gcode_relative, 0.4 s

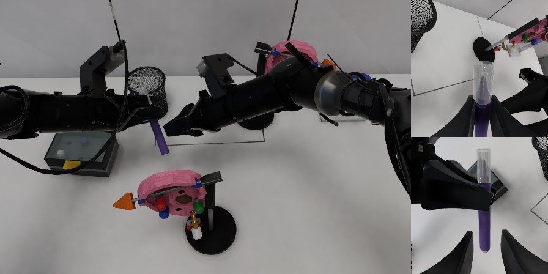R 405 58 146, 9 84 -54, 71 -44 -55, 28. L 432 105 151, 47 -70 -54, -29 -70 66, 14. Camera 2 0 623, 62 0 -78, -1 -100 -1

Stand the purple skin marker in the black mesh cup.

T1 G91 G1 X-7.2 Y-40.7 Z10.1 A-0.5 B0.3 C-4.3 S28.0
T2 G91 G1 X25.9 Y-0.5 Z17.2 A5.1 B-4.2 C2.0 S0.0
